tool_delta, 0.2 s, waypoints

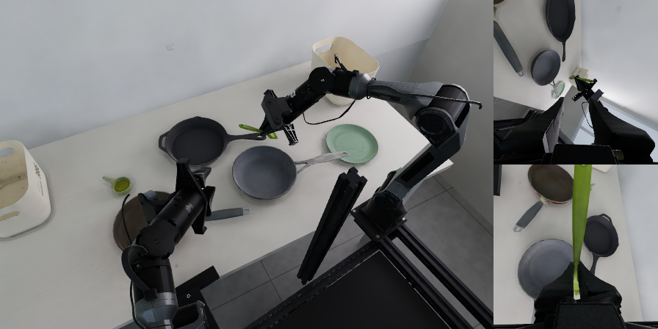R 51 657 599, -60 80 1, -39 -31 87, 8. L -84 565 373, 30 39 87, -13 -88 45, 41. Camera 873, 0 81 59, 100 0 0

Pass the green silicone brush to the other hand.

R550488486497514483492 L475517511501484477499
